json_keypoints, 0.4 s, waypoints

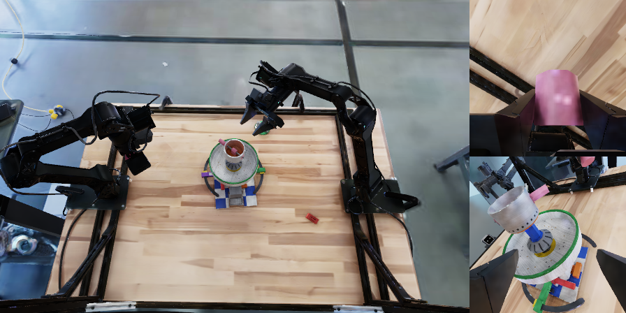R 182 -44 198, -64 66 -39, 77 48 -42, 79. L 77 339 170, 1 2 -100, -81 -59 -2, 40. Camera -314 6 1024, 42 0 -91, 1 -100 1
{"right": {"points": [258.3, -123.3, 245.4, 144.2, -67.4, 219.1, 219.7, -19.8, 177.3]}, "left": {"points": [75.6, 336.6, 289.6, 52.4, 321.9, 169.1, 100.6, 357.1, 170.2]}}

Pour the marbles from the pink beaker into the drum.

{"right": {"points": [258.1, -123.3, 245.2, 143.5, -67.8, 219.2, 219.9, -19.6, 176.8]}, "left": {"points": [81.5, 315.2, 316.9, 71.9, 300.8, 197.8, 83.7, 317.0, 196.5]}}
